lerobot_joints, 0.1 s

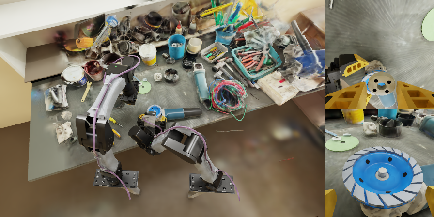R joints 64 119 52 28 67 33, 314 68 70, 96 -13 -25, -11 -99 7, 92. L joints -10 101 96 -77 2 -91, 350 164 194, 14 -5 -99, 98 -15 15, 27. Camera -120 -10 964, 48 3 -88, 5 -100 -1
{"right_j1.pos": 64.2, "right_j2.pos": 119.5, "right_j3.pos": 51.8, "right_j4.pos": 28.1, "right_j5.pos": 66.7, "right_j6.pos": 33.1, "right_grip.pos": 99, "left_j1.pos": -9.9, "left_j2.pos": 101.1, "left_j3.pos": 96.3, "left_j4.pos": -76.6, "left_j5.pos": 1.7, "left_j6.pos": -91.3, "left_grip.pos": 29}

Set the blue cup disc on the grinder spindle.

{"right_j1.pos": 65.2, "right_j2.pos": 127.7, "right_j3.pos": 48.2, "right_j4.pos": 65.4, "right_j5.pos": 73.6, "right_j6.pos": 11.6, "right_grip.pos": 100, "left_j1.pos": -16.0, "left_j2.pos": 106.8, "left_j3.pos": 100.1, "left_j4.pos": -78.6, "left_j5.pos": -0.5, "left_j6.pos": -96.3, "left_grip.pos": 11}
